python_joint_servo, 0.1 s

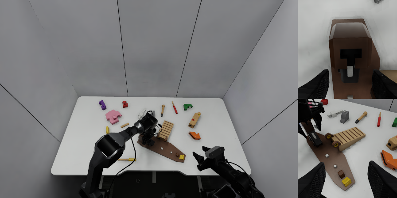R joints 31 28 -24 -2 33 3, 175 -206 237, 74 43 -52, 49 -87 -2, 51. L joints -40 117 -89 4 64 -107, 315 40 81, 3 1 -100, 90 -43 3, 52. Camera -101 59 970, 63 -2 -77, 0 -100 2
right.servo_j([0.547, 0.486, -0.426, -0.032, 0.580, 0.047])
right.gripper.move(0.051)
left.servo_j([-0.697, 2.046, -1.550, 0.064, 1.117, -1.872])
left.gripper.move(0.052)

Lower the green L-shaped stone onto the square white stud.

right.servo_j([0.475, 0.702, -0.567, -0.101, 0.540, 0.137])
left.servo_j([-0.690, 1.930, -1.514, 0.043, 1.144, -1.752])
